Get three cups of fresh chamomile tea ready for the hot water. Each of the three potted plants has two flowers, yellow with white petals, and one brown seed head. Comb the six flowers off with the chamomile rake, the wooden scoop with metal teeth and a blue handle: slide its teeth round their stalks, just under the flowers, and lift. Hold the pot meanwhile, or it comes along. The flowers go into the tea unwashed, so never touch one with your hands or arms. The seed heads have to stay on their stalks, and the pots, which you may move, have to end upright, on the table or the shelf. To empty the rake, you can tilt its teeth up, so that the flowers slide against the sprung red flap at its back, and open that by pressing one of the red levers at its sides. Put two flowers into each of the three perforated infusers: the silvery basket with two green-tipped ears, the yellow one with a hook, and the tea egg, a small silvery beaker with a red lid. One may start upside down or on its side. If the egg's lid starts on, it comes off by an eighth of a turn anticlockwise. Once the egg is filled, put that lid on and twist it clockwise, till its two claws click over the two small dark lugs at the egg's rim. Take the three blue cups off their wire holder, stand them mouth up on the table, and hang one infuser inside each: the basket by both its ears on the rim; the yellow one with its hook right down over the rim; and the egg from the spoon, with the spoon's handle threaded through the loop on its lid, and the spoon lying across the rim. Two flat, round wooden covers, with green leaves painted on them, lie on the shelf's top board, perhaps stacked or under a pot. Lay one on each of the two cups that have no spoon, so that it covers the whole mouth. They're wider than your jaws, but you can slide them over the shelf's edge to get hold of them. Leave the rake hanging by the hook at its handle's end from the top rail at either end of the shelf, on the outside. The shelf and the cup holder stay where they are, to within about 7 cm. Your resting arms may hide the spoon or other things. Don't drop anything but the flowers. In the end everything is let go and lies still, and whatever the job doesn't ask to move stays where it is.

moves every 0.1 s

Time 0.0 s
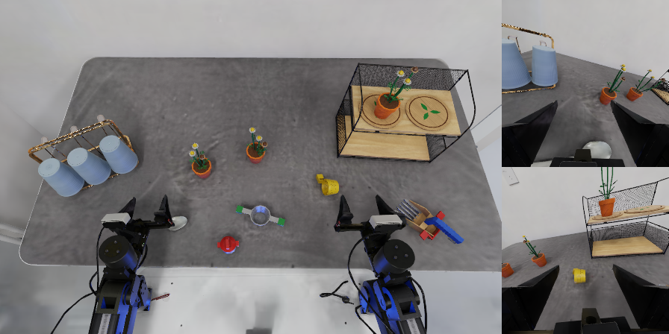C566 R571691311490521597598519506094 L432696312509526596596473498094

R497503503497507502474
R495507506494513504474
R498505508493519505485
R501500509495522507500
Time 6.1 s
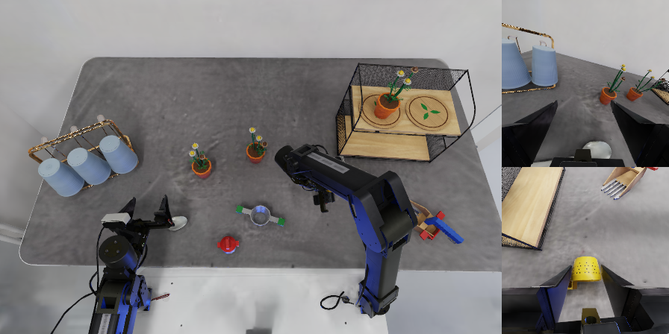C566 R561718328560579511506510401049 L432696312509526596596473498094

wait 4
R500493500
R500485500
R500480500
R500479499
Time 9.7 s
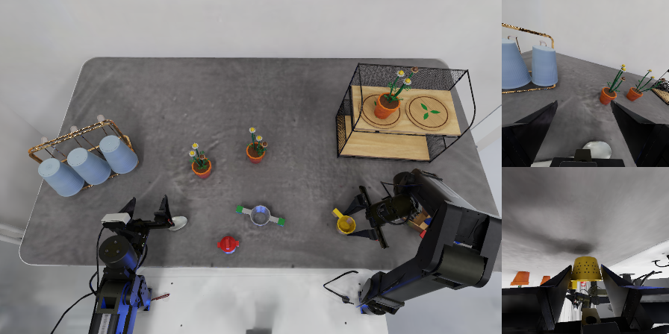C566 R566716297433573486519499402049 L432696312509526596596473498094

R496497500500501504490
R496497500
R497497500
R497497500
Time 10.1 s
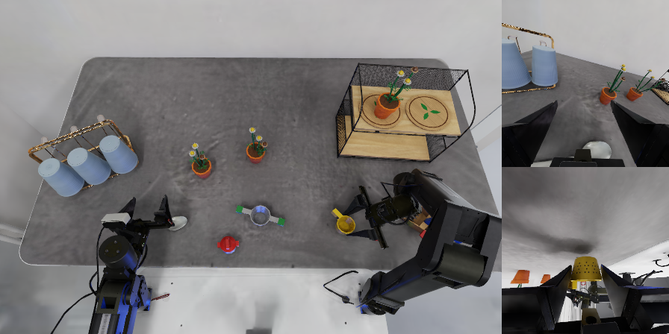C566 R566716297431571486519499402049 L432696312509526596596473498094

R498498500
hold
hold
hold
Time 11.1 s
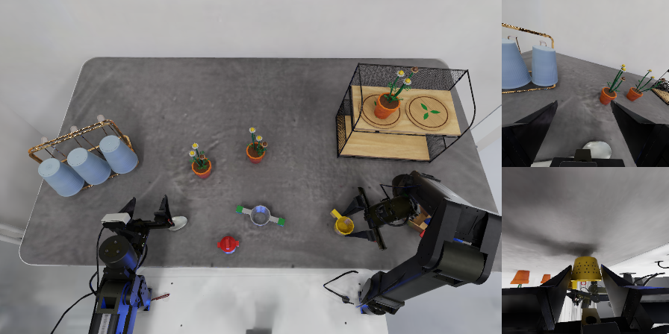C566 R565718296430571487518499402049 L432696312509526596596473498094

R501507501
R502508502
R502508502501501499490
R502507502
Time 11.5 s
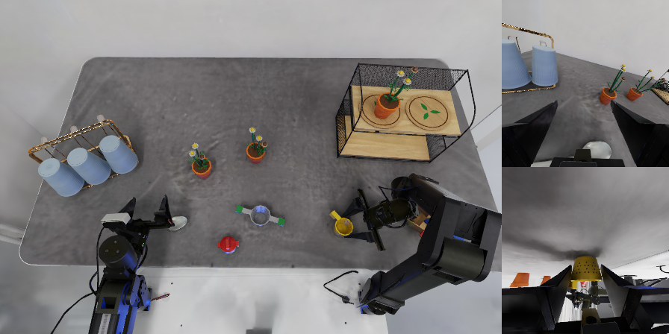C566 R565720296431571488518500402049 L432696312509526596596473498094

R501507502500501498490
R501508502
R500500500500500500490
R500500500500500500490
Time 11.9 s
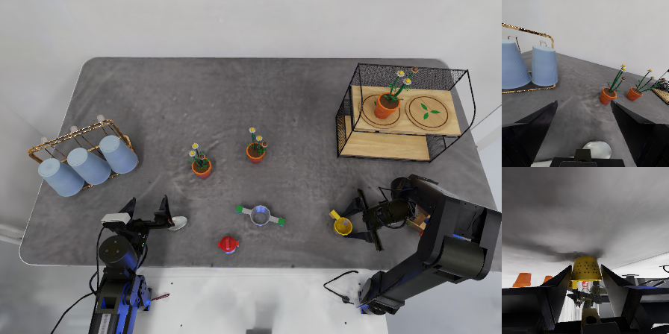C566 R565720297429570488516499401049 L432696312509526596596473498094

hold
hold
R501501500500500499519
R501501500500500499519
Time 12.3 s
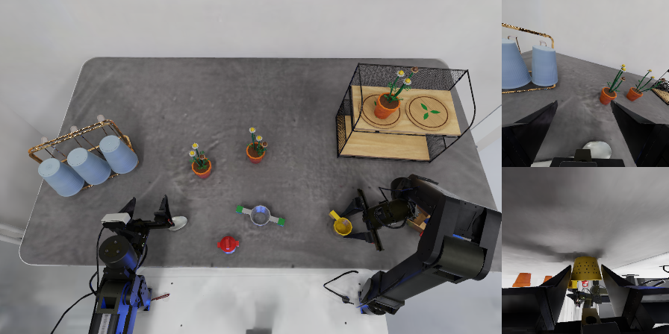C566 R565721297429570488516499401058 L432696312509526596596473498094

R501501500500500499516
hold
hold
hold
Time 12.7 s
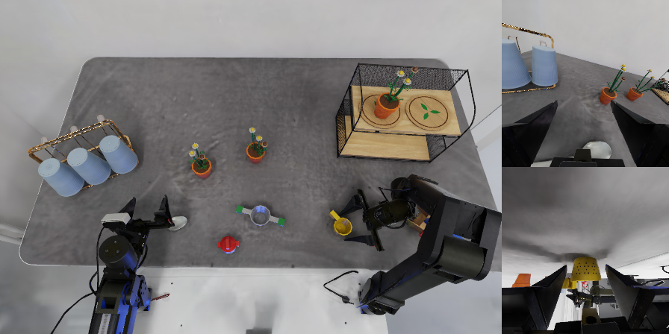C566 R565721297430570488516499401066 L432696312509526596596473498094

hold
R514486503501499499515
R527472506503498498515
R526471509509494495509
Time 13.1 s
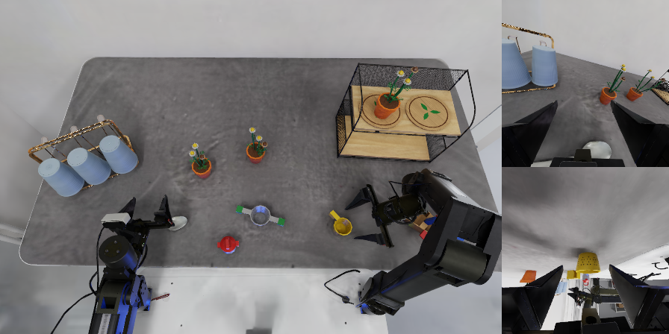C566 R571715299432573491516502401080 L432696312509526596596473498094

R516478508513491493500
R510485510515489491500
R508487513516489491500
R508488514517489490500
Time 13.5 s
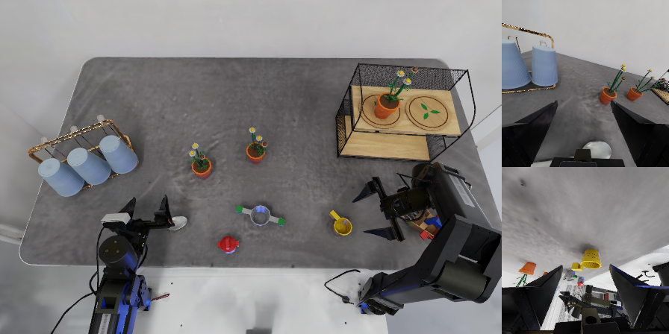C566 R575709303441581497529517406081 L432696312509526596596473498094

R509489515518489490500
R509489516518489490500
R509489516518490490500
R509488517518490489500
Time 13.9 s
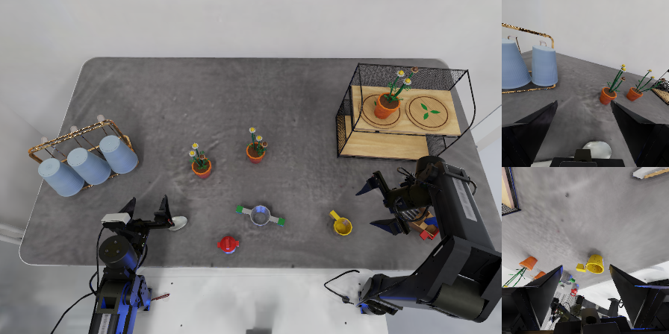C566 R578705307452587508543531416081 L432696312509526596596473498094

R510488517519489489500
R510488518519489489500
R510488518519489489500
R509487519519489489500
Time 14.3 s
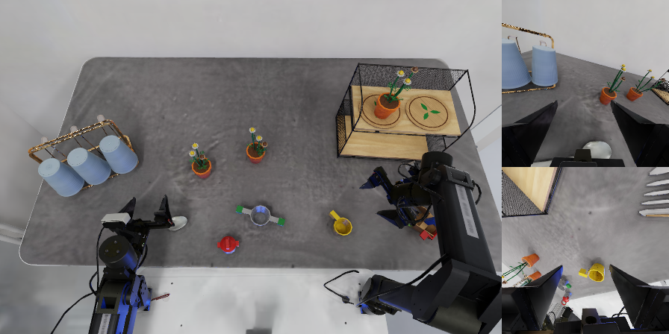C566 R581701312461590521558542430081 L432696312509526596596473498094

R509486519519489489500
R509485519519489489500
R509485519519489489500
R509483520519488489500
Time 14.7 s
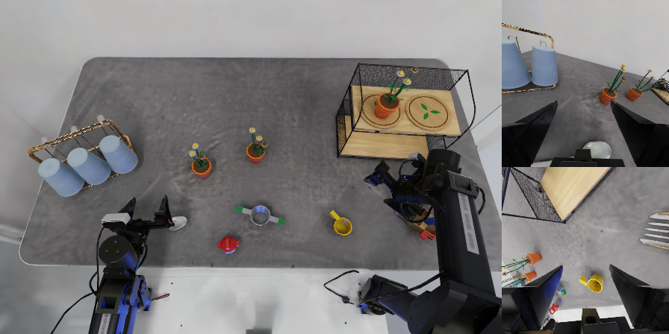C566 R584695317469588536571547447081 L432696312509526596596473498094

R509482521519488489500
R509480522520489488500
R509477523520489488500
R509475524520489488500
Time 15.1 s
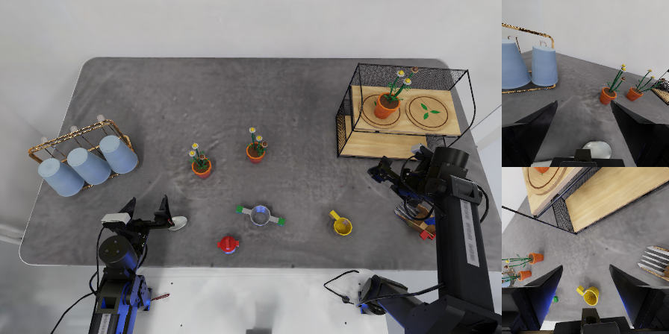C566 R586690323474583550582546467081 L432696312509526596596473498094

R509473525520489489500
R509469528521489489500
R508467529521488489500
R507469530521488488500
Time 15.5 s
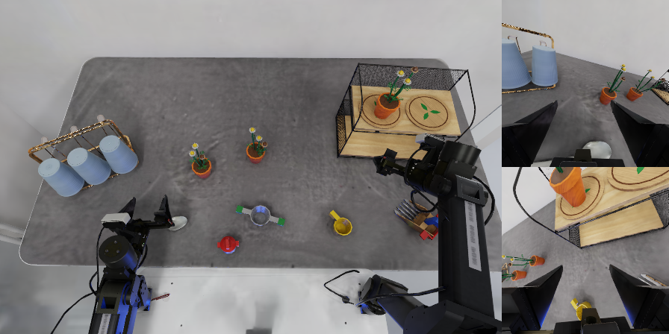C566 R589681331477574563591540486081 L432696312509526596596473498094

R507471531521488488500
R506473532521488488500
R506474534522488489500
R506476535522488489500
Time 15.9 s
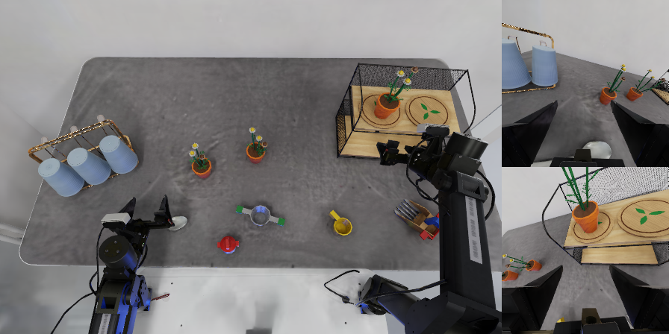C566 R591675341477562575596529506081 L432696312509526596596473498094

R506478536522489488500
R504482535520489489500
R503485531518490490500
R502488525515492492500
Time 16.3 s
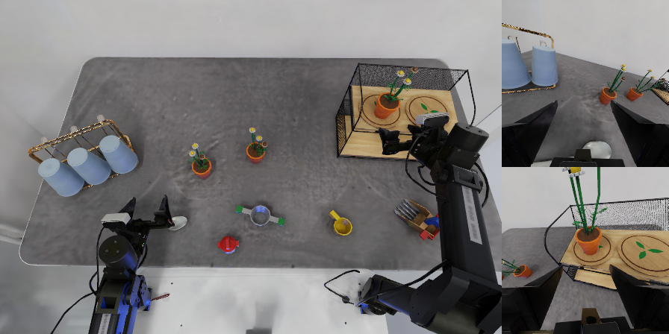C566 R593671352475549583597516520081 L432696312509526596596473498094

R500488516511494494500
R500490514509495495500
R500491514508495496500
R500491514509495496500
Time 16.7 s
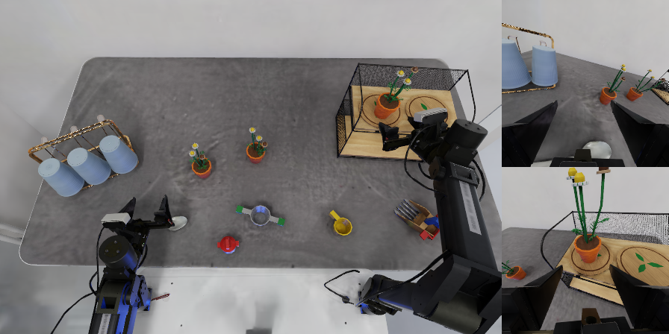C566 R594671356473544585596510525081 L432696312509526596596473498094

R500489513509495496500
R500489512509495496500
R500490511508496496500
R501489511508496496500
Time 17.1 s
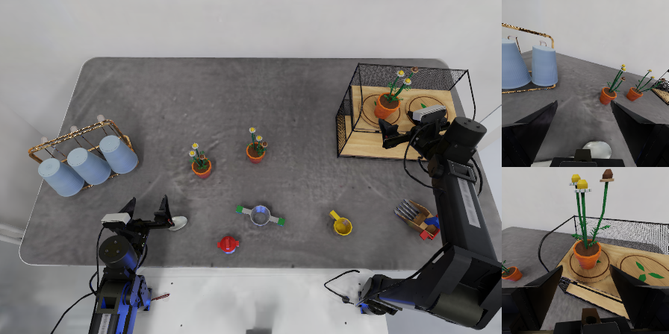C566 R594670360471540587595505529081 L432696312509526596596473498094

R501490510507497496500
R500491507505497497500
R499491505504498498500
R499492503504498499500
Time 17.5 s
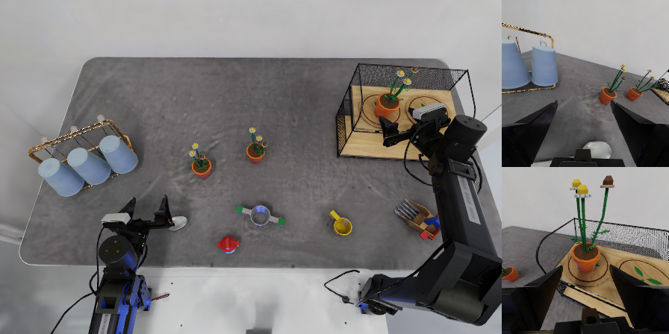C566 R594669361471539587595503531081 L432696312509526596596473498094

R499493503503498499500
R499493503503498499500
R499494503503499499500
R500495502503499499500
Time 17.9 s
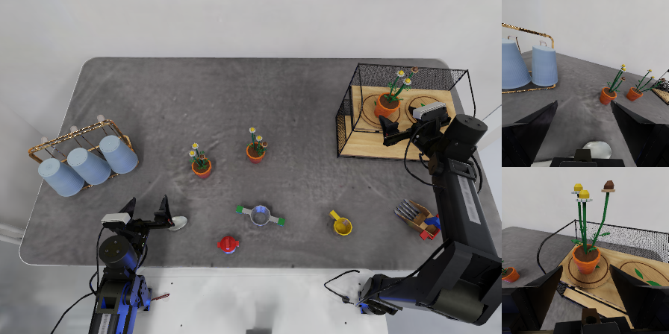C566 R594668361470537588595502531081 L432696312509526596596473498094

R500496502
hold
hold
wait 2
R498502508
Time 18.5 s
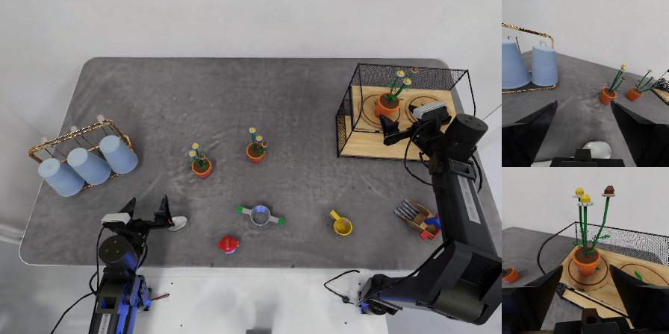C566 R594668362470536588595501532081 L432696312509526596596473498094

R496504514
R495505516
R496503513
R498502511
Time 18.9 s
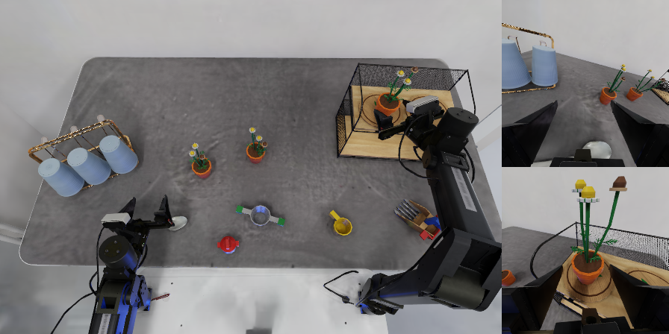C566 R592669367469536588594500533081 L432696312509526596596473498094

R500502509
R499503508
R498503507
R498502508
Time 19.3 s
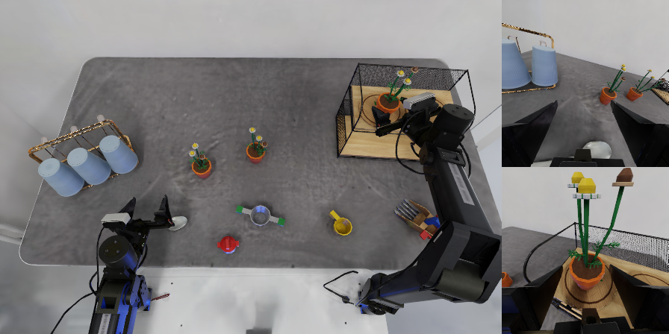C566 R591670370469536588594500533081 L432696312509526596596473498094

R499502508
R500501505
R500501502
hold
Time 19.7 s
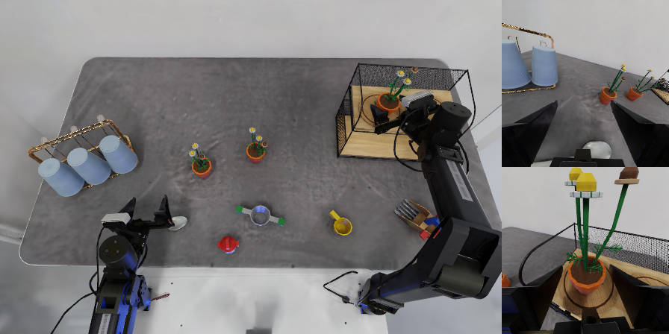C566 R591670371469536588594500533081 L432696312509526596596473498094

hold
hold
hold
R501501500500502500460
R501501500500501500460
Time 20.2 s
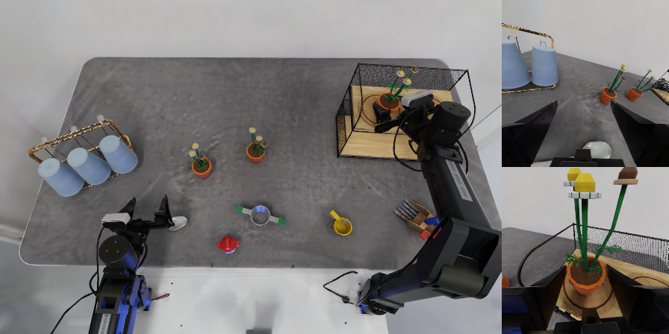C566 R591670372470536588595500532064 L432696312509526596596473498094

R500501500500501500460
R500501499499500500460
R500501499499500500460
R500502499499500500460
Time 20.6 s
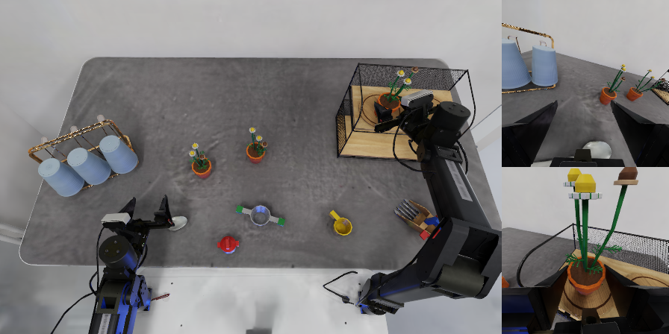C566 R591670372471536589595500531060 L432696312509526596596473498094

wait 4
R500486490498504500490
R501470481497508499490
R496468473498511499490
R493474470499512499490
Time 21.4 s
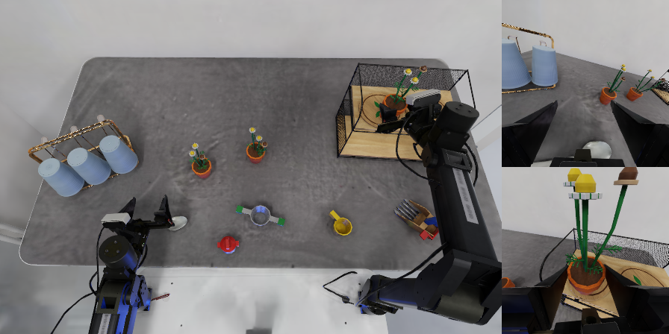C566 R591662364480540589598500521060 L432696312509526596596473498094

R493486471498511499490
R488501474499509500490
R483510476501507500490
R481513476502507500490
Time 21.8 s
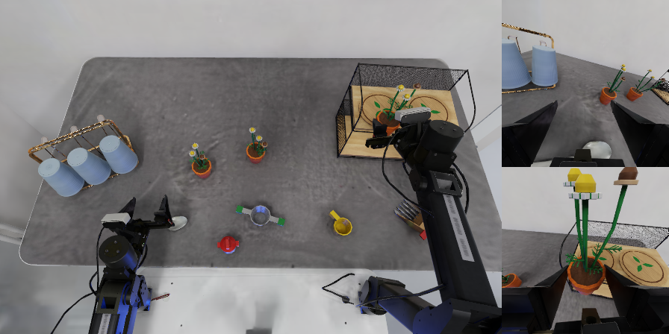C566 R584665352490545589599500512060 L432696312509526596596473498094

R481511480504506499490
R481512483505506500490
R481514484505505500490
R481516487506505500490
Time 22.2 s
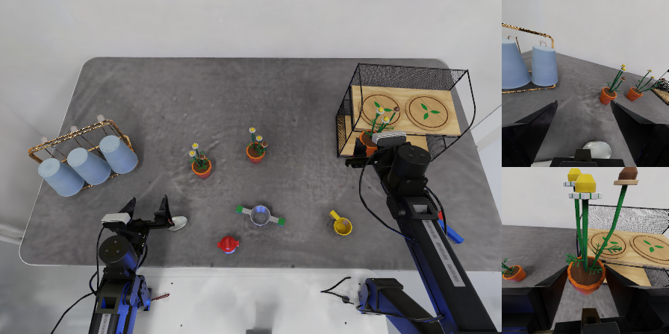C566 R575674344494544589600499507060 L432696312509526596596473498094

R481516490506505500490
R482517492506505501490
R483518495506505501490
R484520498507505501490
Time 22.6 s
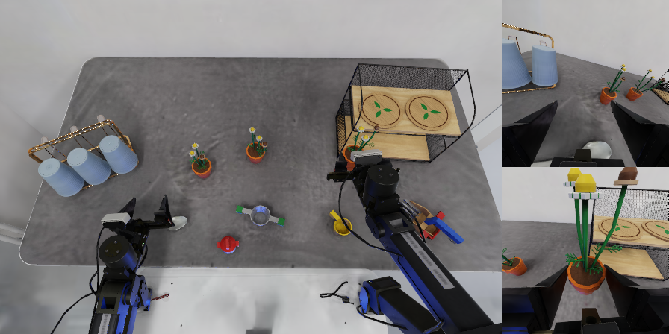C566 R567686339498544590600498504060 L432696312509526596596473498094

R484520500507505502490
R485520504507505502490
R485520507507505502490
R487518507507504502490
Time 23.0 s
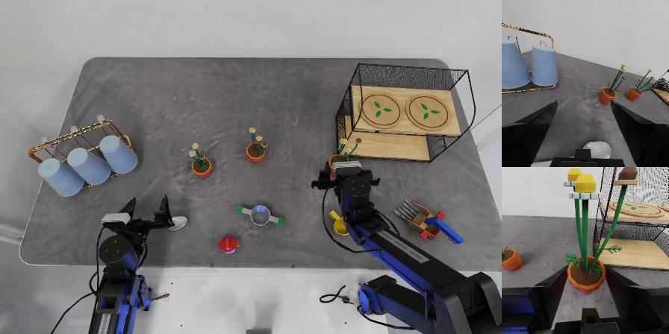C566 R561699339502542591600497500060 L432696312509526596596473498094

R492507506507503503490
R494503506507503503490
R493504506506503502490
R494507505504502502490
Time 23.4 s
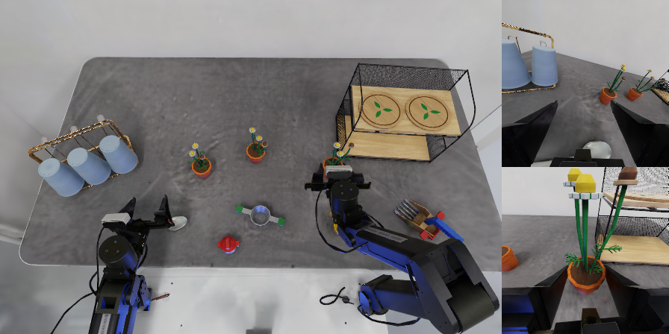C566 R559705340504540591600497497060 L432696312509526596596473498094

R495503505505502502490
R495501504505502502490
R497500503504502502490
R497500503504502502490
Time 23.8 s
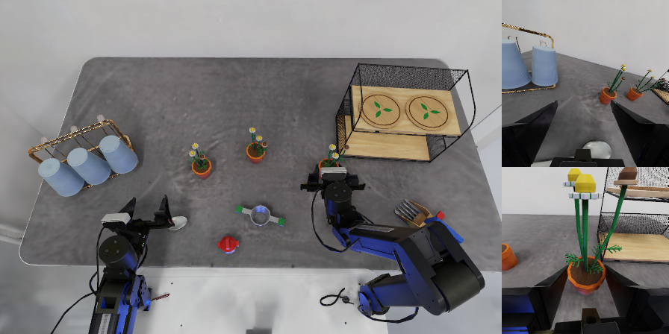C566 R557708341504539592600498496060 L432696312509526596596473498094

R497500502504501502490
R498500502504502502490
R497499503504502502490
R499497503503502501490
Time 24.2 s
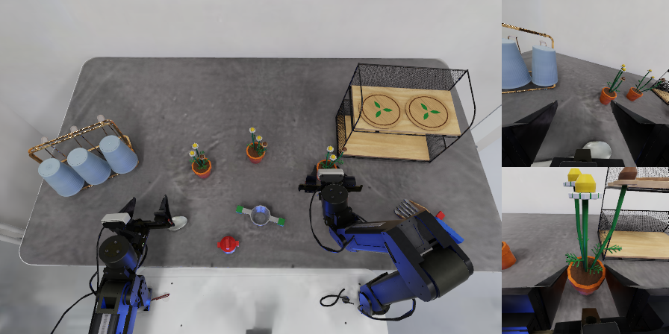C566 R556711341505539592600498495060 L432696312509526596596473498094

R500494502503501502490
R500493502503501502490
R499493502503501502490
R499494502503500501490
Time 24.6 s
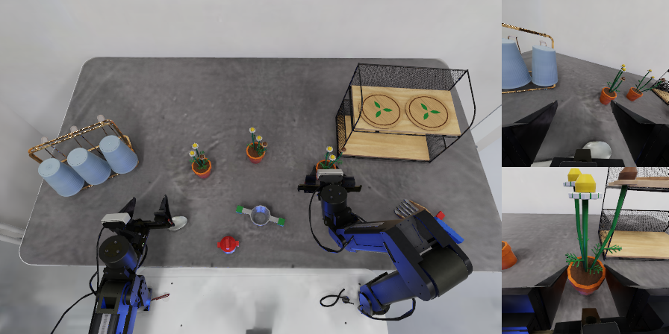C566 R556710341505538592600498495060 L432696312509526596596473498094

R500494502503501501490
R500495502
R500497501
hold
